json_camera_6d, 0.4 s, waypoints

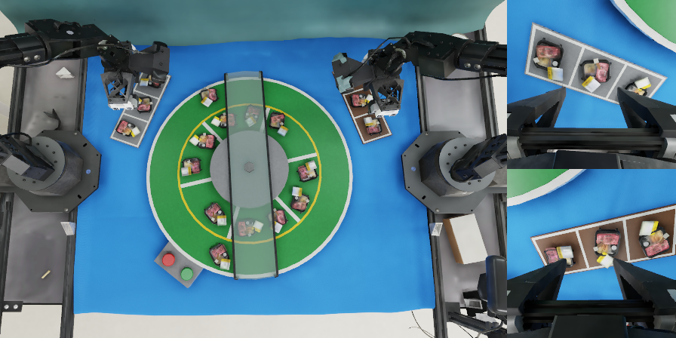R 287 -170 792, 2 25 97, -10 -96 25, 56. L -291 -189 794, 1 23 97, 4 97 -23, 64. Camera 795, 0 -23 -97
{"right": {"position": [0.287, -0.170, 0.792], "rotation": [-0.995, 0.099, -0.006, -0.097, -0.962, 0.255], "gripper": 0.056}, "left": {"position": [-0.291, -0.189, 0.794], "rotation": [0.999, -0.037, -0.001, 0.035, 0.972, -0.233], "gripper": 0.064}}

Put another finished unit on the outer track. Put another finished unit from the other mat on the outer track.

{"right": {"position": [0.280, -0.183, 0.786], "rotation": [-0.995, 0.099, -0.011, -0.099, -0.965, 0.243], "gripper": 0.056}, "left": {"position": [-0.297, -0.176, 0.785], "rotation": [0.992, -0.126, 0.031, 0.130, 0.964, -0.233], "gripper": 0.065}}
